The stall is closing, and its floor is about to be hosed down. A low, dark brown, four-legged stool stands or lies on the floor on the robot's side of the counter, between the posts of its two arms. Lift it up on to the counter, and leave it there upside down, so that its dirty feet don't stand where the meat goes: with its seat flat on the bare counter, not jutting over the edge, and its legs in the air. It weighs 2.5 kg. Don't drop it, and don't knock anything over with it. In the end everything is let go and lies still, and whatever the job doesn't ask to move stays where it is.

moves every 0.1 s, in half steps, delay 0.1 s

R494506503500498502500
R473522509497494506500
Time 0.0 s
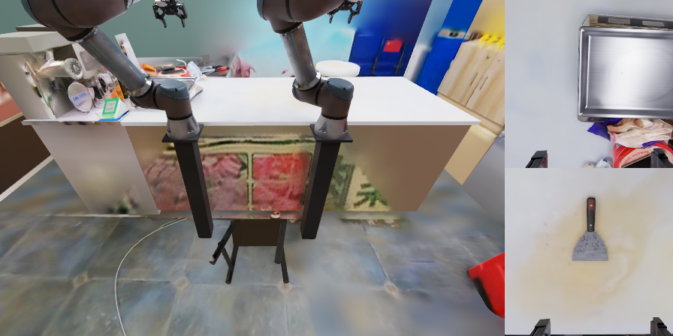C537 R608528586499589546400498500087 L403531589500590544400500501087

R442550516492486513500
R401582523485476523500
R355616522479466530500
R309646513470456537500
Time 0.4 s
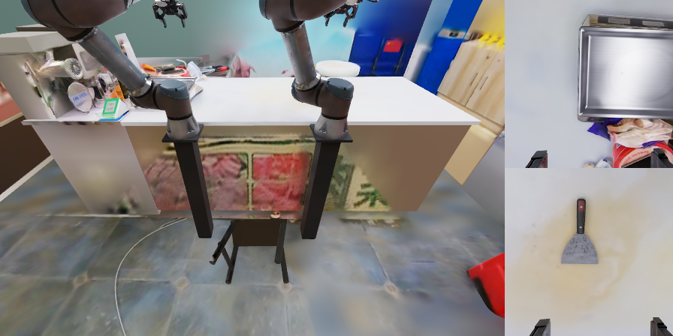C537 R602533588492590543400494495087 L403531589500590544400500501087

R265672492461448542500
R307638485466458532500
R281652458460454534500
R259664421452450533500
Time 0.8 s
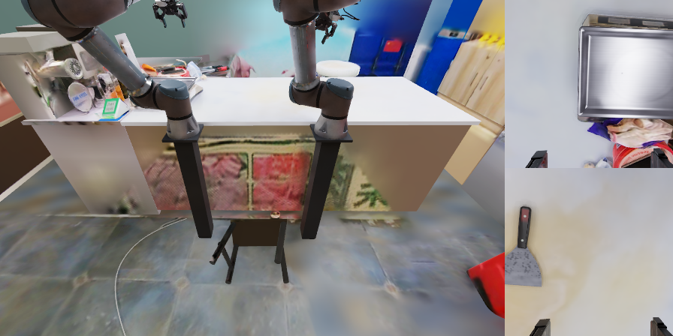C537 R578551589471592528405477479087 L403531589500590544400500501087

R305632426461458526500
R279648385453452525500
R339608406464464518500
R316626361454458517500
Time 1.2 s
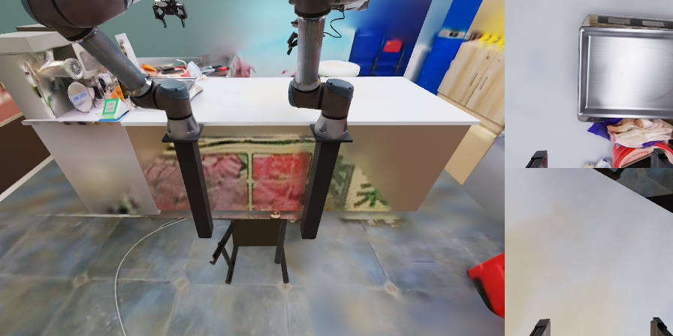C537 R552569580457590505414461467087 L403531589500590544400500501087

R302640309444452516500
R339614335453460511500
R337624287445454508500
R387590337459466504500
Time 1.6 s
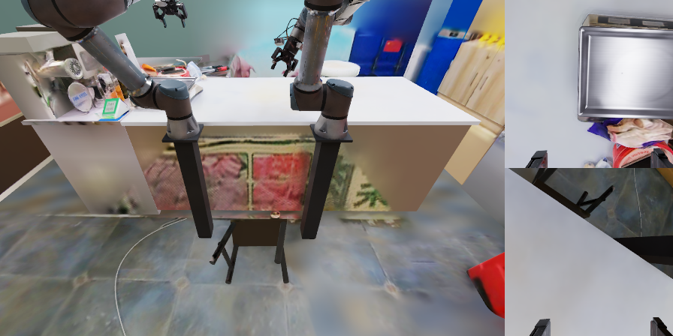C537 R530584562453585479424448461087 L403531589500590544400500501087

R388598292452462501500
R398602255446458498500
R422582294456466497500
R437582268453462493500
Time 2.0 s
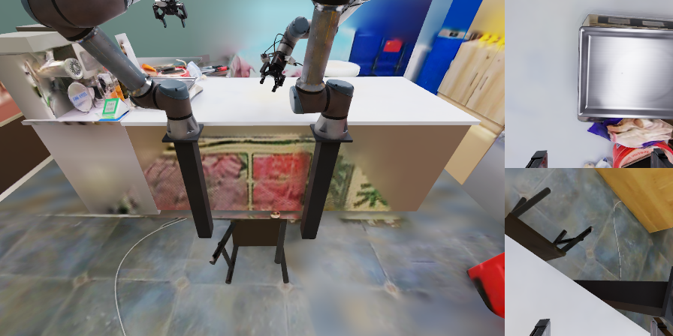C537 R516596538457578455431439461087 L403531589500590544400500501087

R459576258453462489500
R473558308463470490500
R488554303463468488500
R502548317467472486500
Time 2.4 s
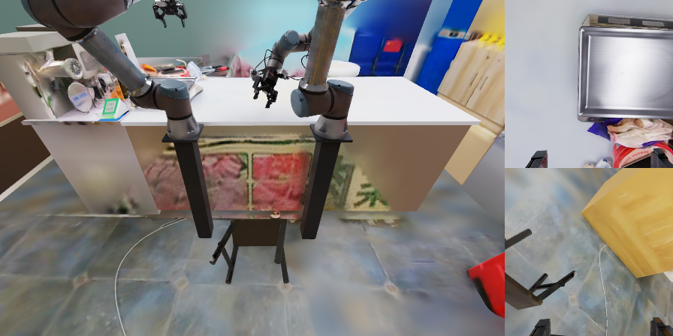C537 R509605511468569435435434462087 L403531589500590544400500501087

R511540332471474487500
R513532367477480489500
R512520411485486492500
R508512447491492495500
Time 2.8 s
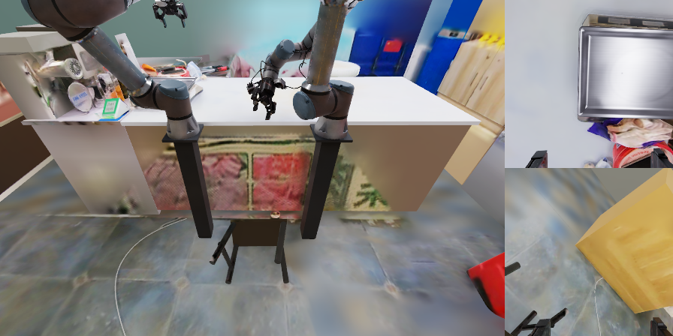C537 R510610491479562424435433463087 L403531589500590544400500501087

R505506472494496497500
R502504486
R501502494
hold
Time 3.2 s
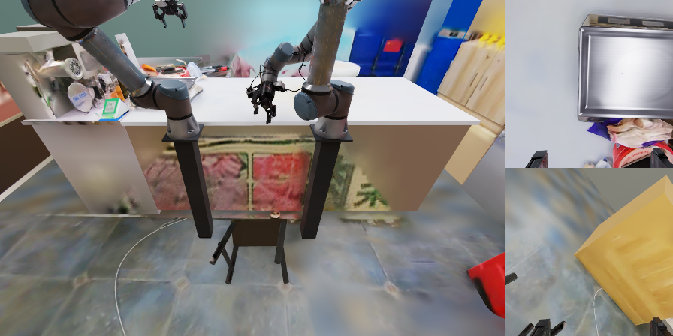C537 R510611487482560422435433464087 L403531589500590544400500501087

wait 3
R500502498502498500500
R500510496504492498500
R501522492506482499500
R499538488510472497500
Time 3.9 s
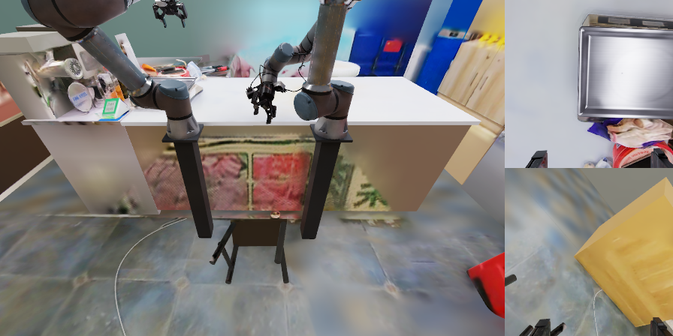C537 R511612486483560422435433463087 L403531589500590544400500501087

R498556484515460496500
R494574477519448494500
R493594469525438493500
R488614462529428493500
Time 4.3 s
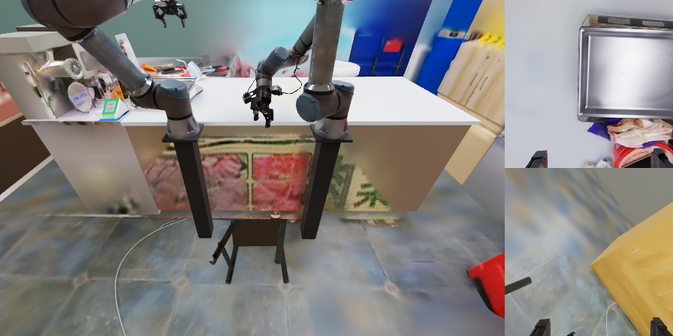C537 R511618484496564423441437450087 L403531589500590544400500501087

R483636454533420496500
R476656445537412496500
R471674432540406498500
R467692420544400503500
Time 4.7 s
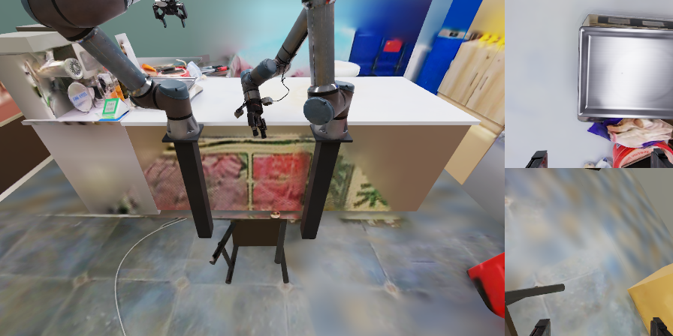C537 R509633478521573435459446426087 L403531589500590544400500501087

R466708404545396507500
R468720388547394511500
R474732370549392515500
R483678396537418514500
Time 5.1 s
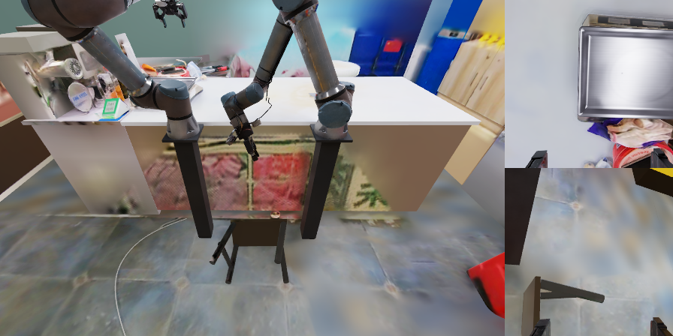C537 R506658467542583464497461408087 L403531589500590544400500501087

R493684384536418518500
R506690374536418522500
R520710357537410528500
R519666385530428523500
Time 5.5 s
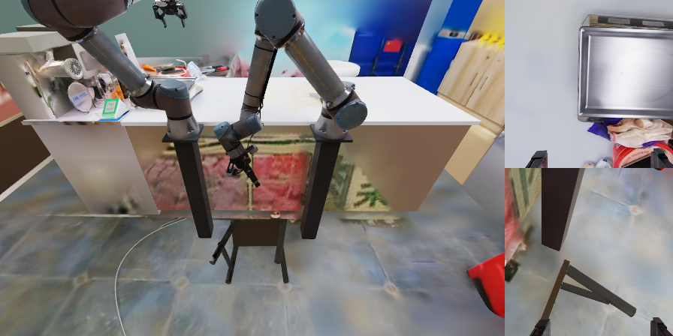C537 R505681453544589494533477408087 L403531589500590544400500501087

R534672377529426527500
R550676375527426529500
R569688367526420533500
R589692367526418537500
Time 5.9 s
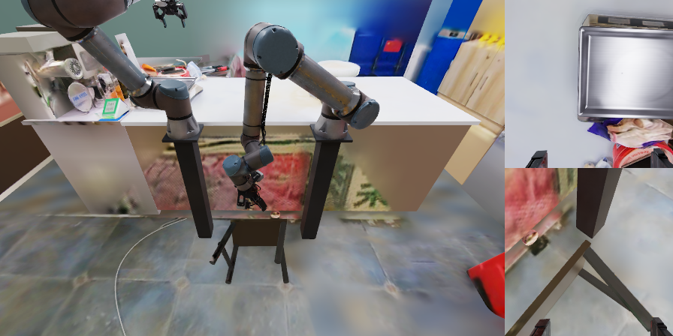C537 R510706436530593521566496425087 L403531589500590544400500501087

R604686375522418541500
R613674390518422540500
R615656406514428538500
R613638424512436536500
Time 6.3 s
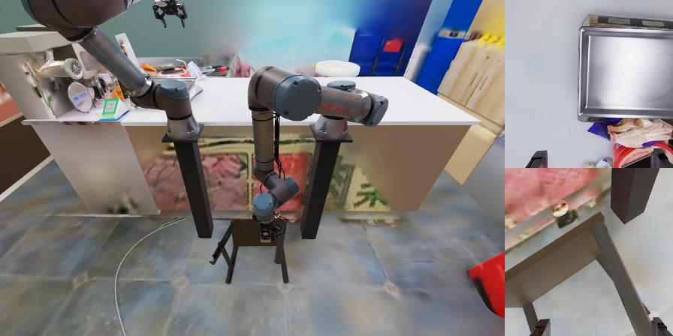C537 R521726422508593535585512448087 L403531589500590544400500501087

R605618441509444531500
R591596456505454529500
R574574470504464523500
R553552480502474516500
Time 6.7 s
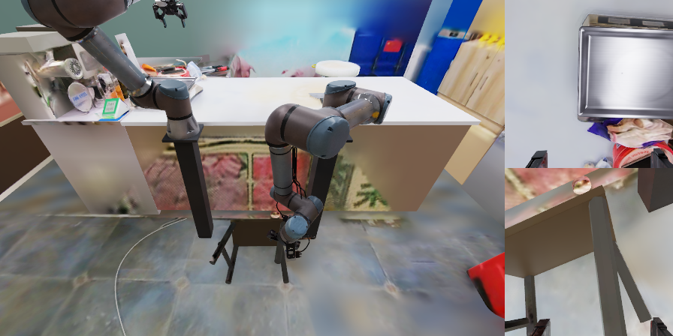C537 R535742414485591538593527473087 L403531589500590544400500501087

R534532488501484510500
R517518492499490506500
R509508495500494504500
R502504496
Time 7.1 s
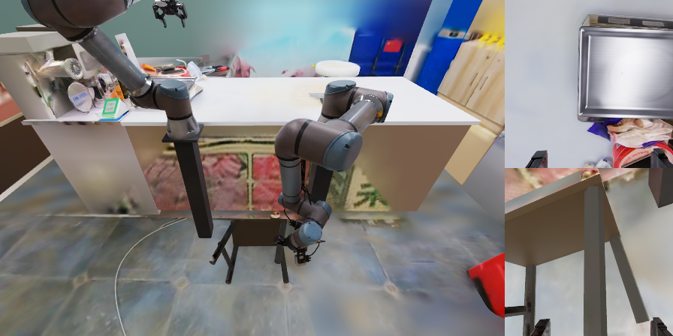C537 R539746413479590538593530479087 L403531589500590544400500501087

hold
hold
hold
hold
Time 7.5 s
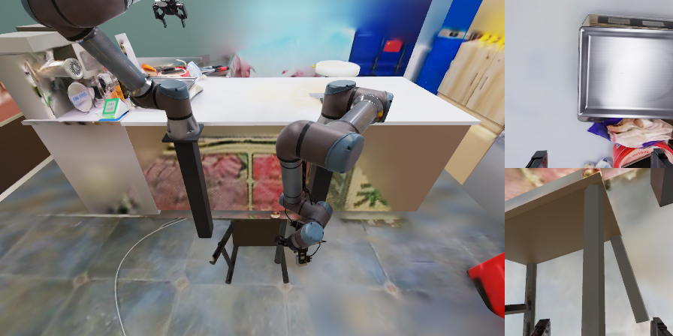C537 R539746413478590537593531480087 L403531589500590544400500501087

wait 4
R497510506
R493520509
R490532515500502500500
R488538517
R488542519
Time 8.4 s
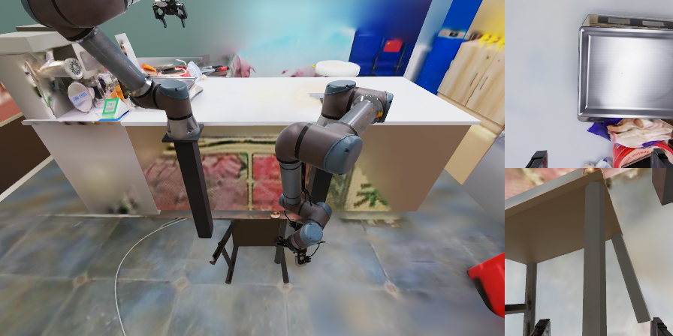C537 R538748414478590537593531480087 L403531589500590544400500501087

R486542519
R488538517500502500500
R488538517
R488538517
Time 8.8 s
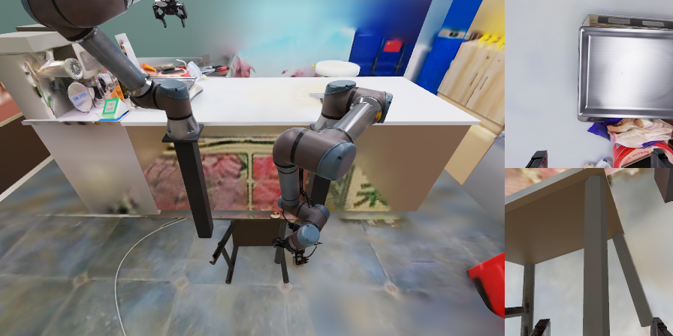C537 R537753415478590537593531480087 L403531589500590544400500501087

R488542519
R488542519
R488542519500502500500
R490540517
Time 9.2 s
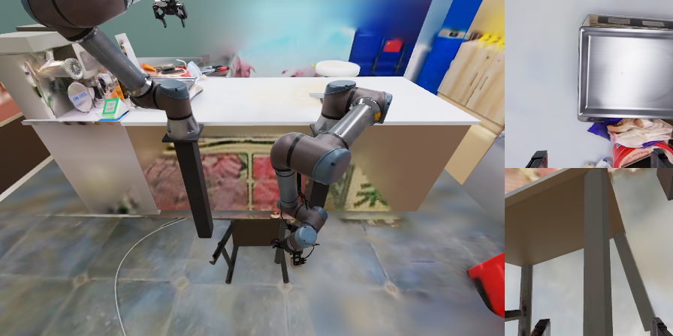C537 R536758417478590537593531479087 L403531589500590544400500501087

R490538517
R492530513
R493526511
R493524511
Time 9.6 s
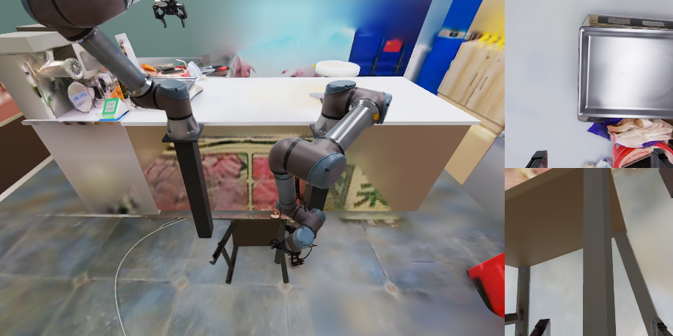C537 R534762419478590538593531479087 L403531589500590544400500501087

R495524511
R495524511
R495522509
R495522509
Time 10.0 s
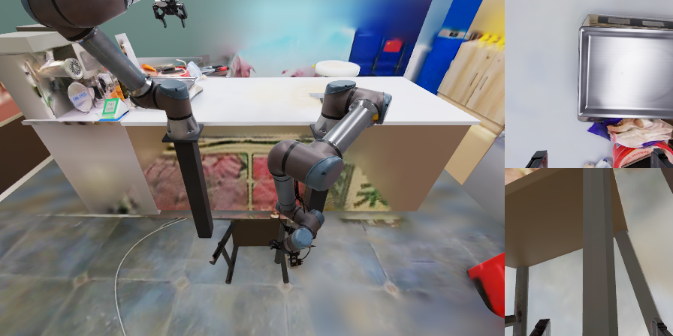C537 R534765421478590538593531479087 L403531589500590544400500501087

R495520508
R495518508
R495516508
R497514508
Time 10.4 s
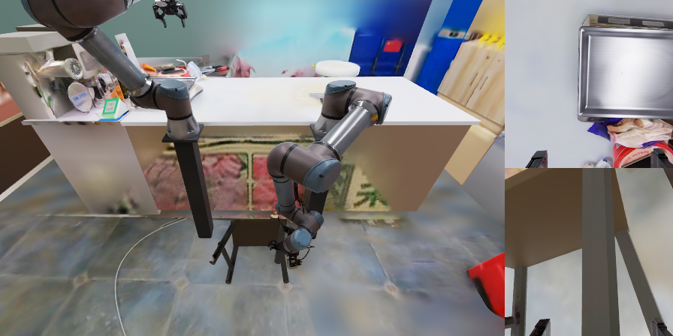C537 R533767421478590538593531479087 L403531589500590544400500501087

R497512506
R497510506
R498510504
R498510504
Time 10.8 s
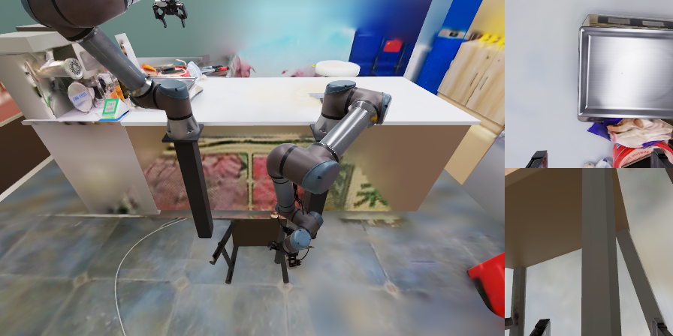C537 R533769422478590538593531479087 L403531589500590544400500501087

R498508504
R498508504
R498508504
R498508504
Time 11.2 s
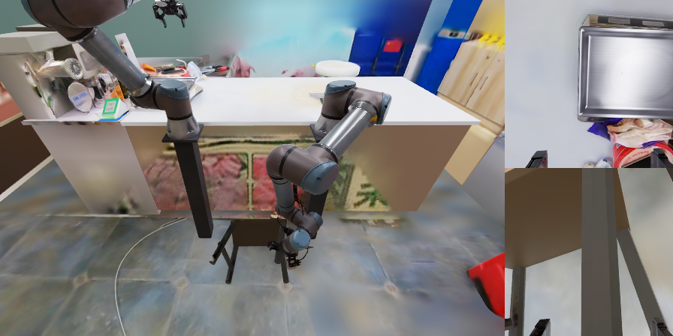C537 R533770423478590538593531479087 L403531589500590544400500501087

R498508504
R498508504
R498508504
R498508504
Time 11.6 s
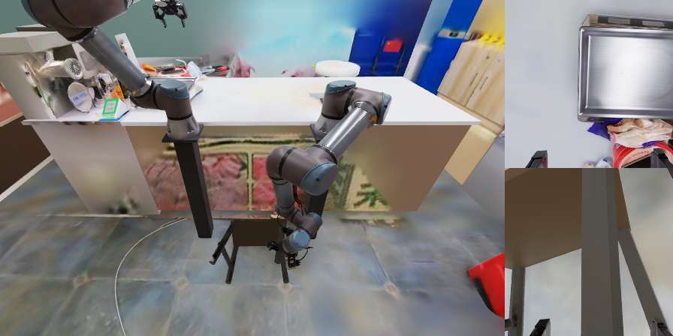C537 R532771423478590538593531479087 L403531589500590544400500501087

R500508504
R500506504500502500460
R500504504500502500460
R500502502500502500460
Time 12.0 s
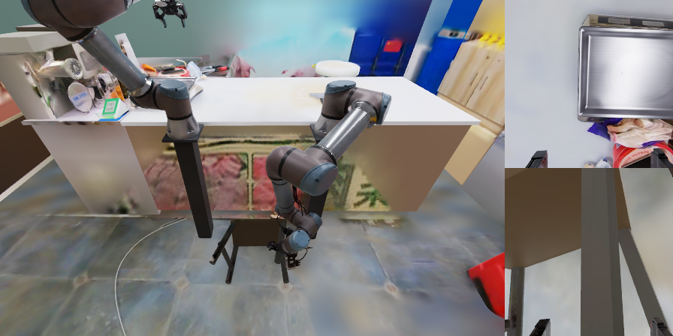C537 R532772423478590538593531479087 L403531589500590544400500501087

hold
R500500502500500500460
R500500502500500500460
R500500502500500500460
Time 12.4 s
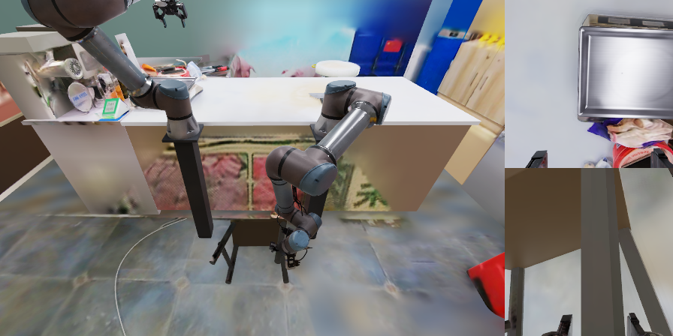C537 R532772423478590538592531478049 L403531589500590544400500501087

R500500500500500500460
R500500500500500500460
R500500500500500500466
R500500500500500500467
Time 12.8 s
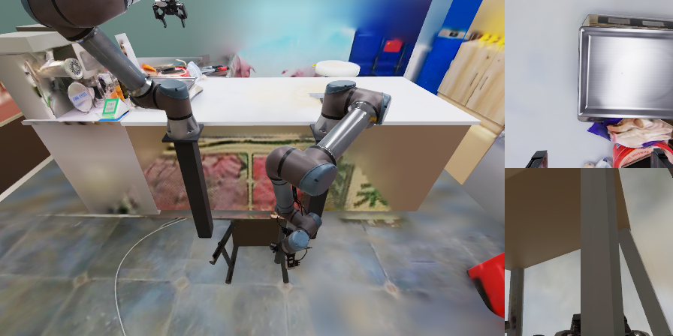C537 R532772423478590538592531478032 L403531589500590544400500501087

R500500500500500500467
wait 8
R506490503494500499490
R509480507486500500490
R515470510480500500490
R517462510476500499490
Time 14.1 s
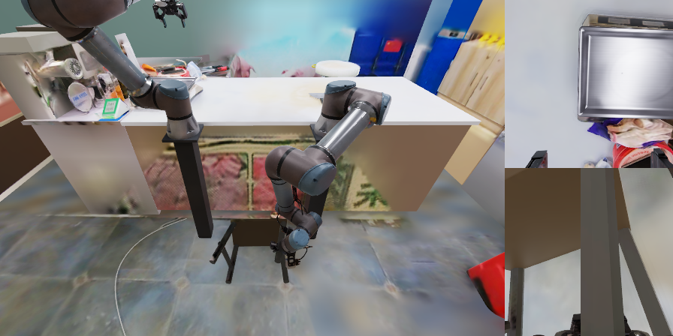C537 R533771424478591536592531477032 L403531589500590544400500501087

R517458508474500501490
R513454506472500501490
R510452503468500502490
R508450501466500502490
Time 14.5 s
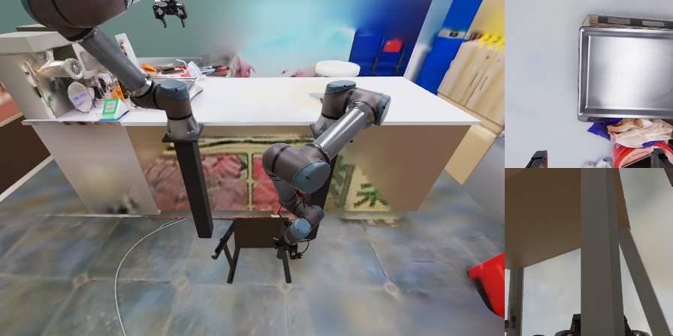C537 R535766426479595525592528474032 L403531589500590544400500501087

R506454501468500502490
R505454494464500502490
R505456492460500502490
R503458488460500502490
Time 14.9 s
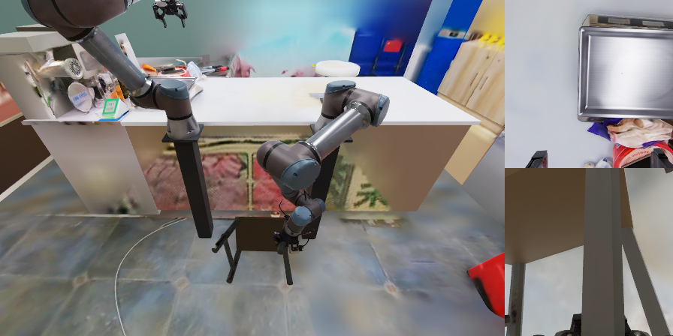C537 R536762426478597513592525470032 L403531589500590544400500501087

R502456484454500501490
R500454480448500500490
R500462482458500499490
R500458482460500496490
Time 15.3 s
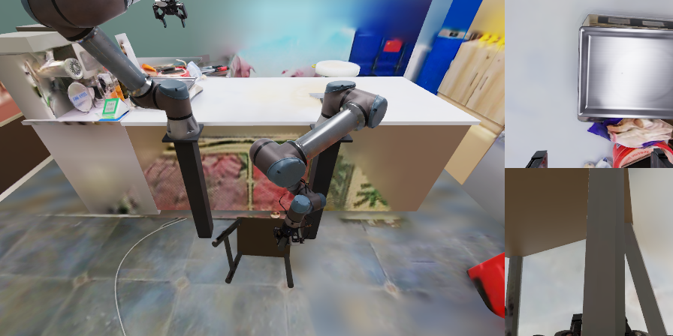C537 R537757425479598495592518465033 L403531589500590544400500501087

R502456484465500492490
R502454484465500488490
R502458486469500489490
R504456486473502485490
